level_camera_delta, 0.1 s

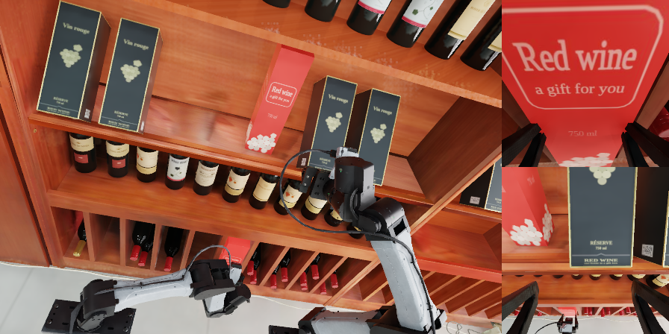R 342 523 565, 1 43 90, 100 -1 -1, 97. L 239 1185 623, 3 25 97, 100 4 -5, 78. Camera 1324, 19 68 71, 96 -27 0

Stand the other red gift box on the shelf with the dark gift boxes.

R500500500500500500501 L502483454503497498460
